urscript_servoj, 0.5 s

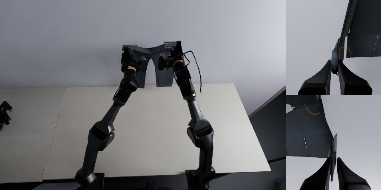R joints 21 117 -144 -30 47 -65, 559 -167 498, 98 0 -19, 19 1 98, 12. L joints -35 125 -143 59 41 37, 561 74 493, 100 -1 0, 0 1 -100, 11. Camera -109 21 1079, 56 -2 -83, -3 -100 0
servoj([0.3724, 2.0491, -2.5164, -0.5191, 0.8198, -1.1367]) # right
rq_move(225) # right
servoj([-0.6130, 2.1872, -2.5007, 1.0365, 0.7126, 0.6539]) # left
rq_move(226) # left

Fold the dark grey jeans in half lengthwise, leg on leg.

rq_move(255) # right
servoj([-0.6128, 2.1835, -2.5003, 1.0365, 0.7122, 0.6532]) # left
rq_move(255) # left
